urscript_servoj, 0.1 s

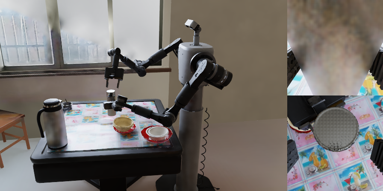R joints -35 83 67 -80 50 104 -33, 609 -100 276, 17 47 -87, 94 -35 0, 80. L joints -117 -104 115 -72 -66 57 67, 621 -58 156, 17 -96 -21, -98 -17 0, 66. Camera 567 1775 878, -10 -93 -34, -99 11 0
servoj([-0.6149, 1.4534, 1.1618, -1.4026, 0.8675, 1.8162, -0.5681]) # right
rq_move(0) # right
servoj([-2.0347, -1.8188, 2.0028, -1.2592, -1.1557, 0.9915, 1.1631]) # left
rq_move(45) # left

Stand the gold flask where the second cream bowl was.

servoj([-2.0355, -1.8205, 2.0173, -1.2890, -1.1265, 0.9935, 1.1145]) # left
rq_move(80) # left
